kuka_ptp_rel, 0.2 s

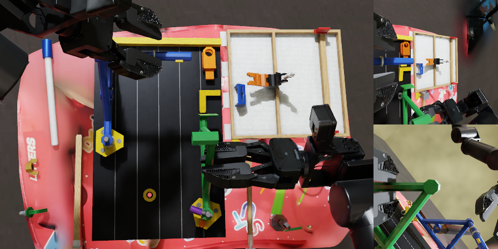R joints -7 -26 17 -69 -32 13 85, 329 -91 132, 0 100 -1, 79 0 -62, 14. L joints -53 29 -54 -82 12 32 -65, 515 4 226, -1 -70 -72, -100 1 0, 35. Camera 301 7 858, 14 -8 -99, -1 -100 8

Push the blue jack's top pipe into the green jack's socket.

R: GRIP(0.0)
L: PTP_REL {A1 0.43, A2 -1.33, A3 -0.52, A4 1.76, A5 -0.56, A6 -1.08, A7 0.94}
L: GRIP(36.5)
